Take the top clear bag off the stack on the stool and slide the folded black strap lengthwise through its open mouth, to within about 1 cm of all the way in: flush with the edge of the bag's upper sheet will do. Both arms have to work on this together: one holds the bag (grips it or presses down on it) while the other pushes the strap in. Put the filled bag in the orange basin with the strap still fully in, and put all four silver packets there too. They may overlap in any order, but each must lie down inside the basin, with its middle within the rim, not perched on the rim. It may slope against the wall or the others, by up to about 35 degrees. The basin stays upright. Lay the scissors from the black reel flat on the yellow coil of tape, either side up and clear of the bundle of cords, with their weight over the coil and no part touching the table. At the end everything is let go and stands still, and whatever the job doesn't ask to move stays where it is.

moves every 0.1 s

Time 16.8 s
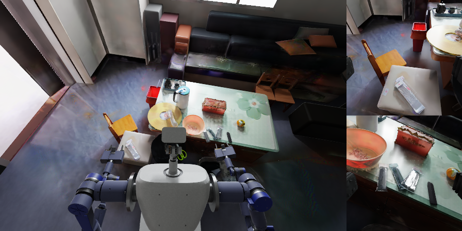C556 R617813385501538592595472511082e634790232 L400798373500537593600504499082e401782218

R502504503499501501500e499502503
R506513512498503503500e499507513
R514526523496506505500e497512525
R520537532494509507500e495517538
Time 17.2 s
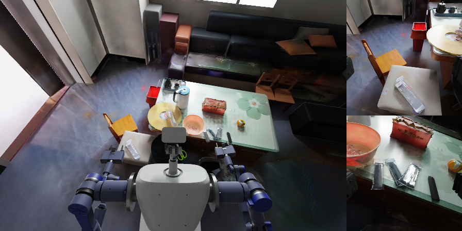C556 R622822391506543590597478505082e633793240 L400798373500538593600504499082e401782218

R521545540492512509500e493519549
R520550546491513510500e491519558
R516550550490513510500e491516565
R512547551490513510500e491511569
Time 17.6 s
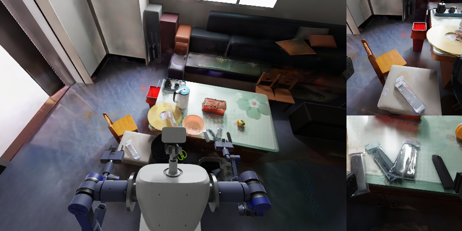C556 R631845409515558580599493487082e629800263 L400798373500538593600504499082e401782218

R508541550490513509500e491505570
R504534547491513507500e491500569
R502525544492512505500e491495564
R501518538493510504500e492492557
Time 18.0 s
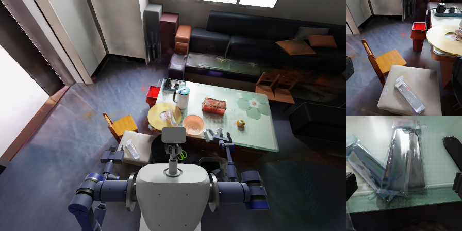C556 R634861427523570568595500468082e626800290 L400798373500538593600504499082e401782218

R500510531494508503500e494490547
R500504523496506502500e496491535
R500500514498503501500e498494520
R499498506e500498507
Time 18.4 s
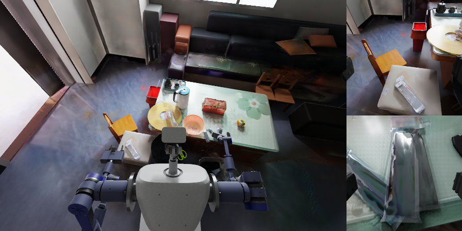C556 R634863435525575561592501461082e624797303 L400798373500538593600504499082e401782218

R499497502
R500497501
R500498501
R500498501
R500497502
R500497501
R499497501
R500497502
R500498502
R500498501
R500497501
R500497501
R500497501
R500501502501500500470
